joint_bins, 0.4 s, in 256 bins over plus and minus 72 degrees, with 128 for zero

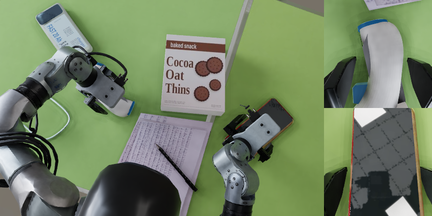R joints -21 -9 4 -13 58 47 -64, 293 -180 11, 58 -33 -75, -49 -87 0, 81. L joints -51 67 -55 18 -16 -12 -72, 237 166 20, -16 -50 -85, -96 28 1, 60. Camera 118 -6 966, 15 6 -99, 36 -93 0

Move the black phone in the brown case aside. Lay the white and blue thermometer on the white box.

128 128 128 127 128 128 128 199 128 128 128 129 127 127 128 69
